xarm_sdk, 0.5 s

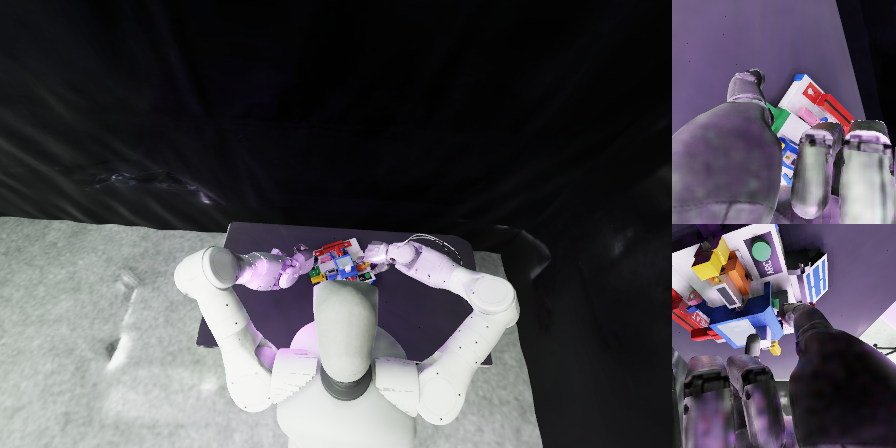R 452 -77 170, 3 15 -99, -59 -79 -14, 34, tips -41 -73 200, -37 -114 198, -18 -75 99, 1 -78 91, 19 -87 80. L 463 192 175, 66 31 -69, 42 -91 0, 81, tips -55 52 200, -56 146 200, -17 75 101, 3 76 93, 21 82 84. Camera -86 36 1324, 53 2 -85, 8 -100 2
right.set_servo_cartesian([452.4, -76.5, 170.3, -172.0, 3.5, -36.3])
right.set_gripper_position(309)
right.move_thumb(-40.9, -72.8, 200.2)
right.move_index(-36.9, -114.0, 198.4)
right.move_middle(-17.6, -74.7, 98.9)
right.move_ring(1.1, -78.3, 90.5)
right.move_little(19.3, -86.8, 80.1)
left.set_servo_cartesian([462.7, 192.4, 174.8, -179.9, -46.5, 24.9])
left.set_gripper_position(722)
left.move_thumb(-55.3, 52.0, 199.7)
left.move_index(-55.7, 146.1, 200.0)
left.move_middle(-16.6, 74.8, 100.8)
left.move_ring(2.8, 75.5, 92.7)
left.move_little(20.6, 82.5, 84.1)

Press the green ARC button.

right.set_servo_cartesian([457.9, -83.6, 169.7, -172.0, 1.7, -35.8])
right.set_gripper_position(330)
right.move_thumb(-40.7, -73.1, 200.1)
right.move_index(-36.7, -113.4, 198.2)
left.set_servo_cartesian([462.5, 192.2, 174.7, -179.9, -46.5, 24.9])
left.set_gripper_position(742)
left.move_thumb(-55.2, 52.5, 199.7)
left.move_index(-55.3, 145.3, 200.1)
